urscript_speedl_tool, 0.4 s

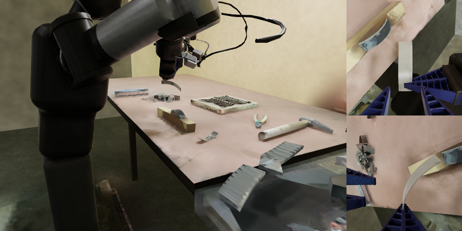R -30 160 958, -1 73 68, -3 68 -73, 1. L 0 135 995, -11 68 -73, 1 -73 -68, 41. Camera 328, 0 30 95, 100 0 0

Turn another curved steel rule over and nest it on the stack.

speedl(in_tool([-0.049, 0.019, -0.015, -0.53, -0.03, 0.03]), a=5) # right
rq_move(255) # right
speedl(in_tool([-0.045, -0.004, 0.031, -0.55, -0.05, 0.01]), a=5) # left
rq_move(152) # left
